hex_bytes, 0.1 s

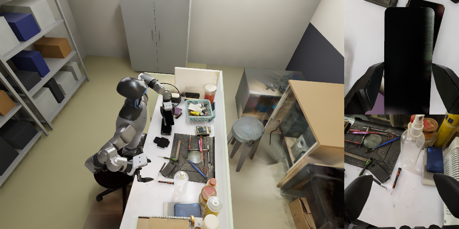R -98 786 395, 80 59 16, 18 3 -98, 82. L -28 929 870, 9 91 -42, -99 2 -16, 63. Camera 1002, 0 73 69, 100 0 0

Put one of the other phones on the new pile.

8008008008008008000008398168797BB7F98855D5
